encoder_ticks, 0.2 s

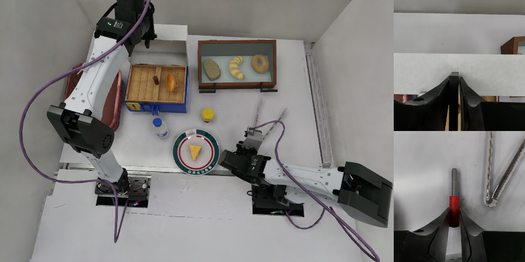R joints 68 73 25 -29 42 74, 153 -162 26, 67 -10 -73, -18 -98 -3, 14. L joints -15 107 111 -37 -11 -9, 514 208 302, 84 1 -54, 1 -100 0, 10. Camera -26 25 839, 31 0 -95, 5 -100 2
2823,2881,2331,1719,2526,2895,14,1880,3263,3314,1623,1924,1951,10

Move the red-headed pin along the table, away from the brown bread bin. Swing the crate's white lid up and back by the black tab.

2830,2889,2305,1734,2557,2905,7,1899,3345,3388,1726,1930,1974,4
